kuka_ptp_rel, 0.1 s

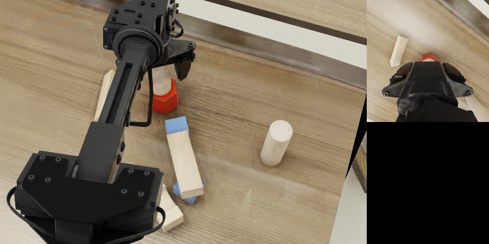R joints 10 31 -12 2 69 -26, 407 69 76, 1 1 -100, 55 -83 0, 50. Camera 65 -82 750, 39 13 -91, 32 -95 0

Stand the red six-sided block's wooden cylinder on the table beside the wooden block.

PTP_REL {A1 0.08, A2 0.09, A3 0.25, A4 0.01, A5 -0.26, A6 0.07}
